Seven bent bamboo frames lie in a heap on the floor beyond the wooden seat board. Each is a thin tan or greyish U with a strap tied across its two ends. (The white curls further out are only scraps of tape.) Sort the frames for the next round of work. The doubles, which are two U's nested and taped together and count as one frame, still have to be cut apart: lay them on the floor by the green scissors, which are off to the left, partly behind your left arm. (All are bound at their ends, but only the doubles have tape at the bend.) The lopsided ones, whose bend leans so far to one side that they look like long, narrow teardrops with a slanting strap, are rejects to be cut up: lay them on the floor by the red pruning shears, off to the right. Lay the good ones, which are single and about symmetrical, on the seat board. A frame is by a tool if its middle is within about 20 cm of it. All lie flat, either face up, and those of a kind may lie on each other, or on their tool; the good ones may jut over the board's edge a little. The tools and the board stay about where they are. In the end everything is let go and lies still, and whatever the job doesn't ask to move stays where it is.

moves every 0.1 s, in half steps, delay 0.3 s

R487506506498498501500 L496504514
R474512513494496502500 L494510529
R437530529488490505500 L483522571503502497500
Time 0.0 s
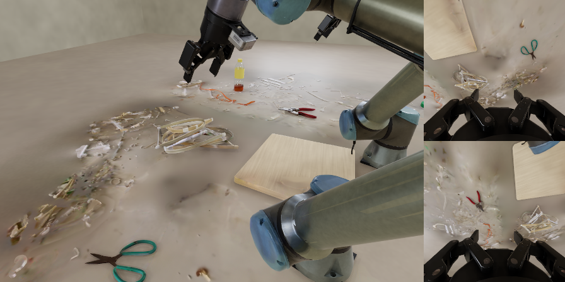C530 R613546547466587535433504426087 L490551414467589533431501428088

R412540540484486509500 L475532599503502495500
R383554552481480512500 L468544630505502493500
R373558556477478513500 L467546641505502493500
R364562561477478513500 L465548651508502493500
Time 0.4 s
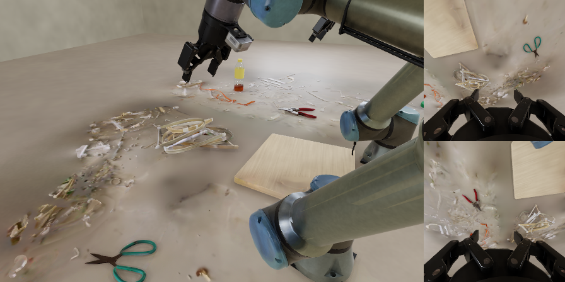C530 R603551551462588528437497422087 L488554425469589534430503428088

R364562561477478513500 L465546651506502492500
R367562561477478513500 L464546649506502492500
R366562560475478511500 L464546649505504493500
R376556556478480511500 L467544638506504495500
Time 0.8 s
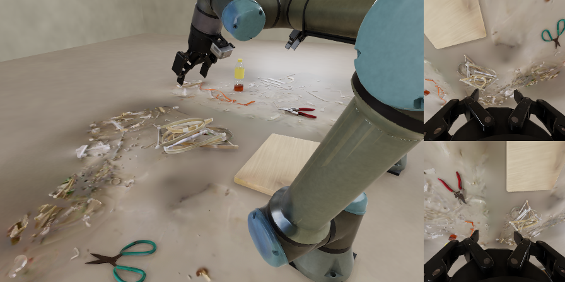C530 R579562562452587509449481416087 L481563451473588538430509429088

R388552551480480510500 L471540627505502496500
R423536536485486508500 L479528591505502496500
R446524524491490505500 L486518563
R477510510 L496508525
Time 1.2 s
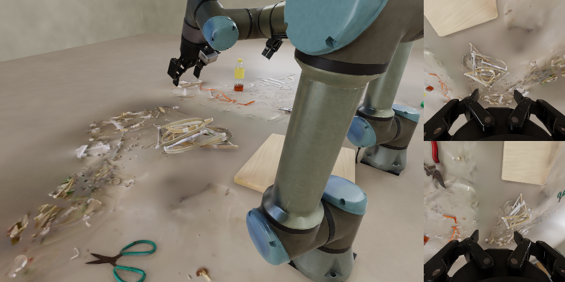C530 R556573573446584489463465414087 L475571477477588541429514431088

R488504505 L498502510
hold
hold
L498510510497496497460
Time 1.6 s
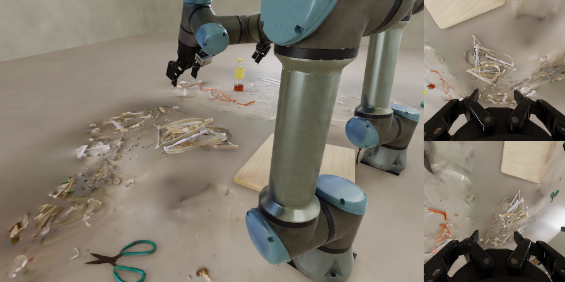C530 R550576576445582484467461414087 L473574485479588542428516432088

L497520518493494492460
L493548543487488482460
L490568562482484476460
L486592584477476467472
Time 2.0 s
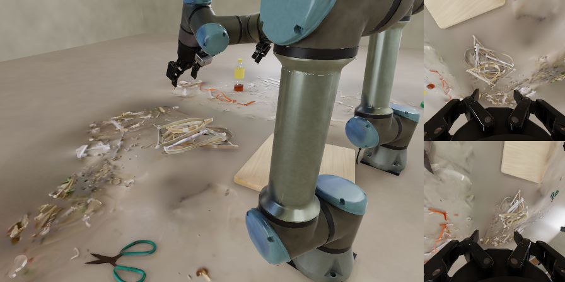C530 R549576576445582484467461414087 L473575486479589541430516430071

L486604593472472466484
L485610601471470461500
L484610600470472463500
L484606602471472461500
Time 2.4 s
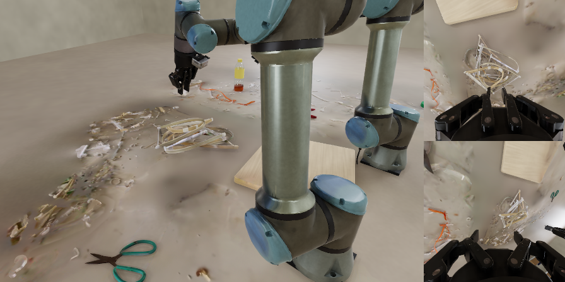C530 R549576576445582484467461414087 L471590500492596526443517419028

L483604605470472463500
L484590600472472466500
L486576593476476470500
L490550565484484479500
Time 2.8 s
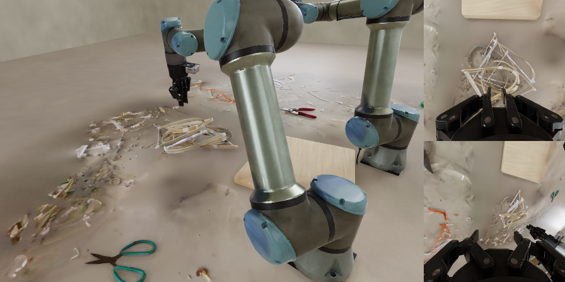C530 R549576576445582484467461414087 L468609519513599508463512408028

L492532545490490485500
L496514517495494494500
L497508508
hold
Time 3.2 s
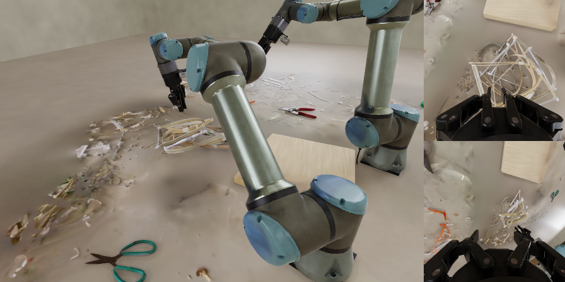C530 R549576576445582484467461414087 L466619532528596498475505403028

hold
hold
hold
L503508500
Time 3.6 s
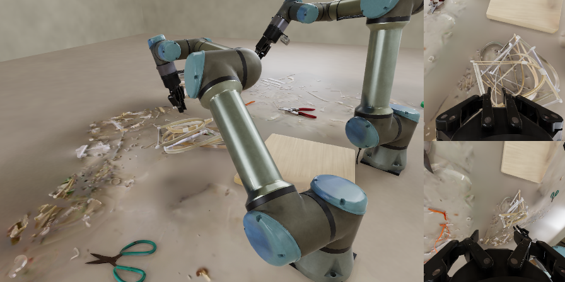C530 R549576576445582484467461414087 L466621533529596498477505403028

L507520499
L517542498
L523556499
L520554498
L516544500
L510528499
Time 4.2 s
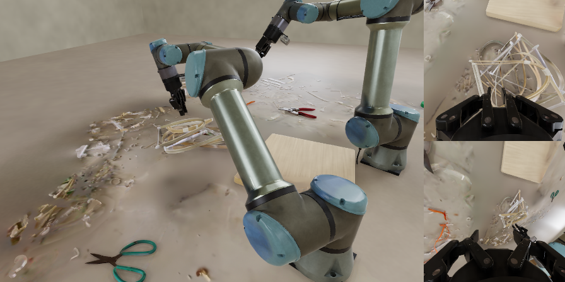C530 R549576576445582484467461414087 L468627533529596498477505403028

L508522501
L506510500
L503504500
hold
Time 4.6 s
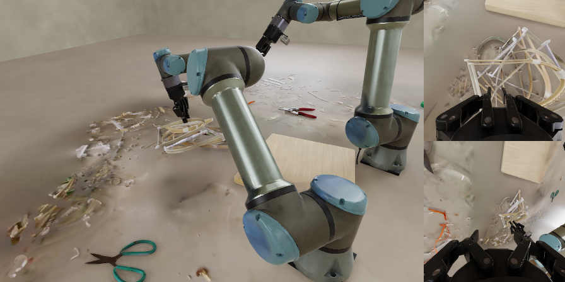C530 R549576576445582484467461414087 L470634533529596498477504403028

hold
hold
L501498502498500501472
L500498500498500501472
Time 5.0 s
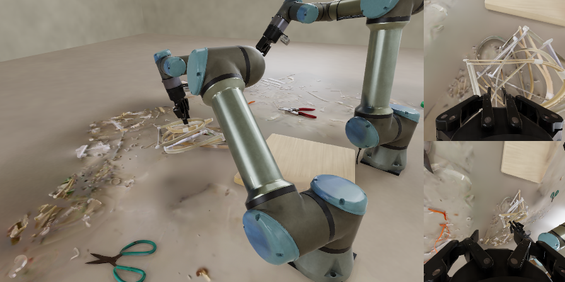C530 R549576576445582484467461414087 L471635533529596498477504403028

L500498500498500501474
L500502500500500500489
hold
hold
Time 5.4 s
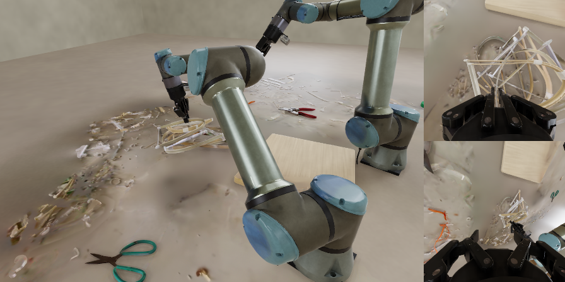C530 R549576576445582484467461414087 L471634533528596497477504403002

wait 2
L500490500
L500480500
L500454500
L498434501
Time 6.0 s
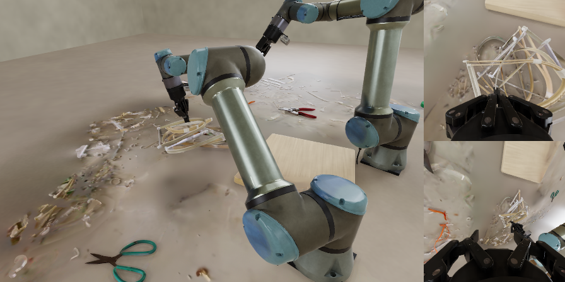C530 R549576576445582484467461414087 L471634533528596497477504403001

L498408501
L498394501
L500392500
L498400501
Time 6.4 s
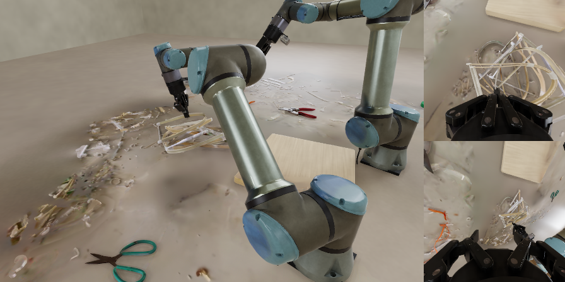C530 R549576576445582484467461414087 L471624533528596497477504403001

L498430501
L498454501
L500488500
L500496500
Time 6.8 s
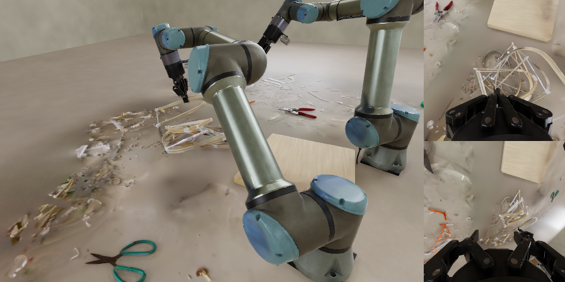C530 R549576576445582484467461414087 L471606533528596498477504403001

hold
hold
hold
hold
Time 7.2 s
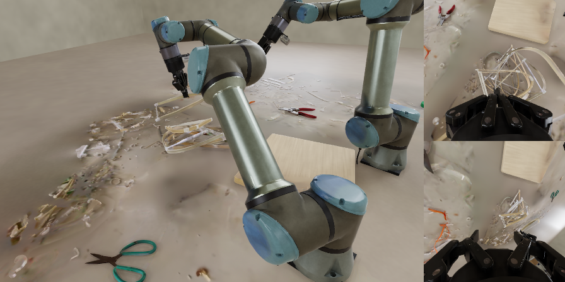C530 R549576576445582484467461414087 L471604533528596497477504403001

L510502494
L522504486500504500499
L553502466503512503499
L575500452505518506499
L603502433507522508499
L617504427507524508499
L625506421507526508499
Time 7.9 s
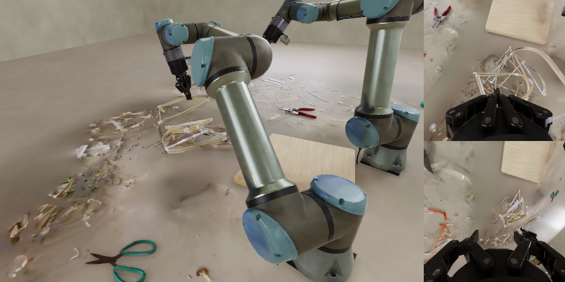C530 R549576576445582484467461414087 L479606528526596496471504404001

L624508423505526509499
L623510421505526509499
L623512421507526508499
L623514421507526508499
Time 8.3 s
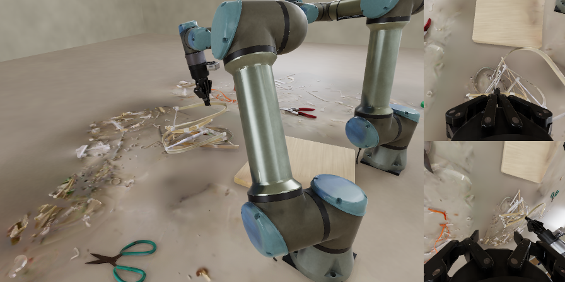C530 R549576576445582484467461414087 L501608513521598496456506410001

L623514421507526508499
L621518423507526508499
L621520423507526508499
L621522423507526508499
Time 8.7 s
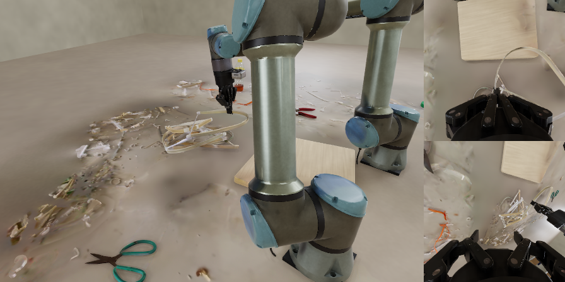C530 R549576576445582484467461414087 L523611499515599496441506419001

L621524423505524509499
L621528423507524508499
L621530425507526508499
L620532424507526508499
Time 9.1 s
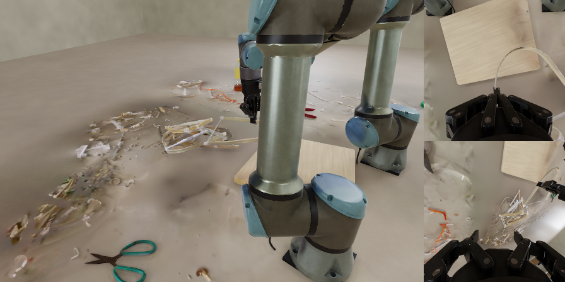C530 R549576576445582484467461414087 L546616484510599498428506430001

L620532424505526509499
L620538424504524507499
L620540424505526506499
L593560442504520505499
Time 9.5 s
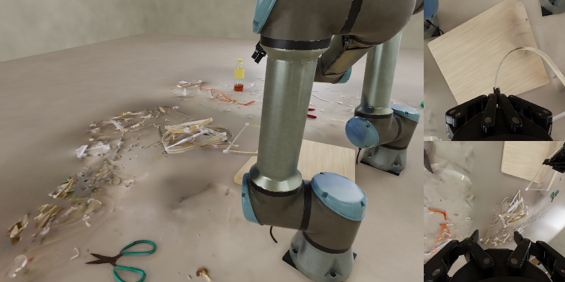C530 R549576576445582484467461414087 L568622470505600500418504443001

L568578456504514505499
L531576481503506503499
L513562491
L498540501
